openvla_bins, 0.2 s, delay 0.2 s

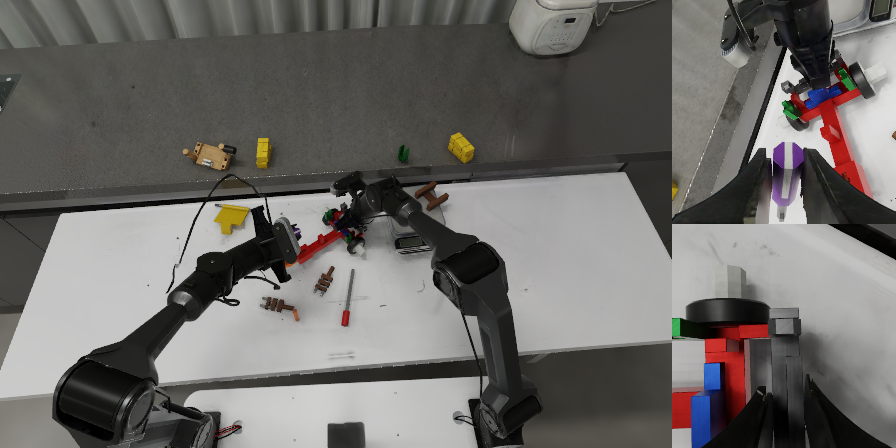R 47 -10 1054, -23 25 94, 81 -49 33, 17. L -93 19 878, 52 -32 79, 33 93 15, 16. Camera 933, -2 -53 -85

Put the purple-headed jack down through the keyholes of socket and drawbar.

129 127 129 128 127 128 0 130 128 132 108 144 115 0
